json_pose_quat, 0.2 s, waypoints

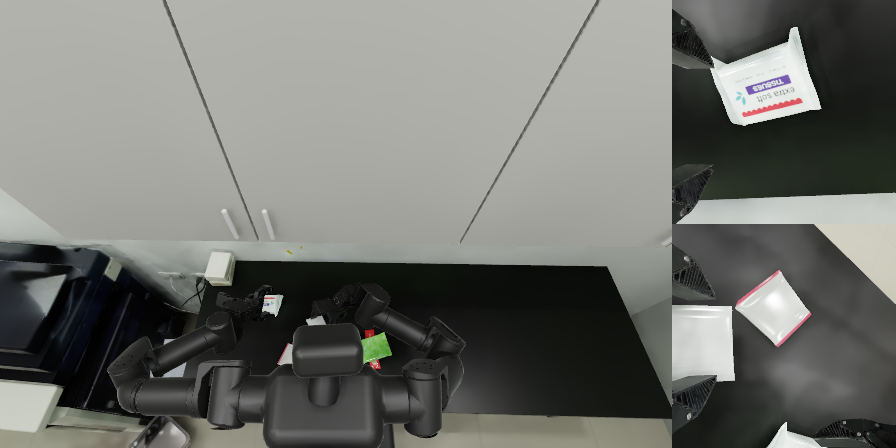R 299 62 97, -25 53 -81, 89 46 3, 70. L 394 254 92, 46 -26 -85, 84 -19 51, 87. Camera -97 -40 1403, 55 3 -83, 2 -100 -1
{"right": {"position": [0.299, 0.062, 0.097], "rotation": [0.254, -0.490, -0.816, -0.171], "gripper": 0.070}, "left": {"position": [0.394, 0.254, 0.092], "rotation": [0.253, 0.762, 0.585, 0.111], "gripper": 0.087}}

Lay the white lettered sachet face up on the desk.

{"right": {"position": [0.295, 0.059, 0.135], "rotation": [0.299, -0.512, -0.777, -0.210], "gripper": 0.060}, "left": {"position": [0.373, 0.235, 0.103], "rotation": [0.339, 0.773, 0.519, 0.135], "gripper": 0.086}}
